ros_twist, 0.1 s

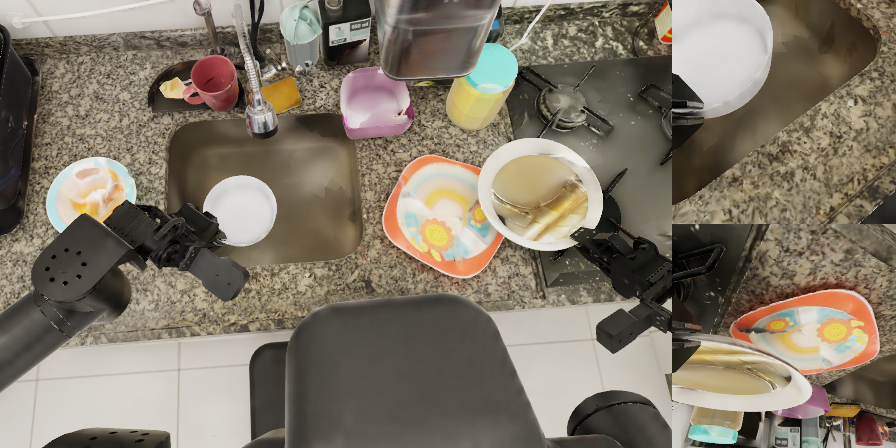R 319 -380 126, 70 43 -57, 48 30 82, 4. L 367 224 100, 25 -23 -94, -72 60 -34, 5. Camera 96 39 957, 31 -2 -95, -7 -100 0

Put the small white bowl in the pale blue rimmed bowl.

right_twist: {linear: {x: 0.033, y: 0.187, z: -0.022}, angular: {x: 0.03, y: -0.03, z: 0.12}}
right_gripper: {position: 0.000}
left_twist: {linear: {x: 0.052, y: 0.268, z: -0.018}, angular: {x: 0.00, y: 0.00, z: 0.50}}
left_gripper: {position: 0.000}
